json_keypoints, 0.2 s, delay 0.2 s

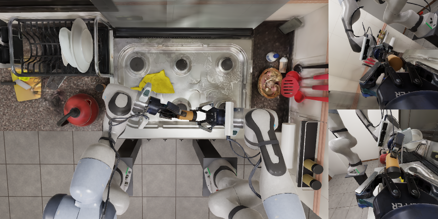R 357 -102 306, 0 97 -26, 99 -5 -16, 43. L 359 -59 319, -32 -94 -13, -40 26 -88, 42. Camera 507 18 1372, -11 0 -99, 0 -100 0
{"right": {"points": [356.2, -217.6, 336.8, 325.5, -100.1, 311.0, 388.0, -103.2, 300.6]}, "left": {"points": [397.6, 53.8, 334.5, 346.6, -50.9, 292.0, 371.7, -66.8, 346.4]}}

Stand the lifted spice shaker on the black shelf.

{"right": {"points": [356.2, -217.6, 336.8, 345.2, -101.1, 307.7, 368.3, -102.2, 303.9]}, "left": {"points": [397.6, 53.8, 334.5, 338.5, -45.7, 274.3, 379.8, -72.0, 364.1]}}
